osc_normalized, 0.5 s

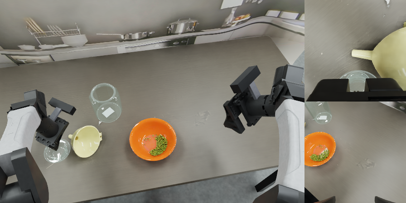R 318 -314 213, 55 38 -74, 58 -82 1, 74. L 392 295 51, 14 -9 -99, -57 -82 -1, 2. Camera -1 2 824, 57 -10 -82, -17 -99 0

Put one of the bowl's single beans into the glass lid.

[0.000, 0.000, 0.000, 0.000, 0.000, 0.000, -1.00, 0.000, 0.002, 0.001, 0.003, 0.000, 0.005, 1.00]
